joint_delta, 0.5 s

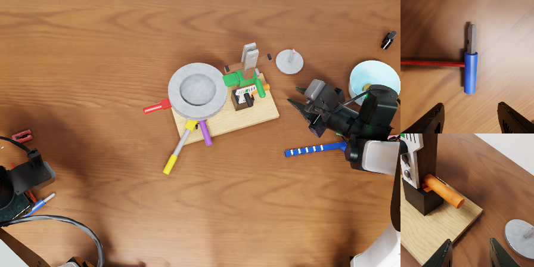R joints -7 110 39 38 -53 -43, 412 -177 81, 62 71 -33, 78 -57 25, 27. L joints 42 87 52 -57 0 91, 168 411 73, -2 -1 -100, -76 -65 2, 42. Camera 35 35 898, 33 1 -94, 1 -100 0

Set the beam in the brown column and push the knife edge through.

R500500500500500500501 L504522513497495513501
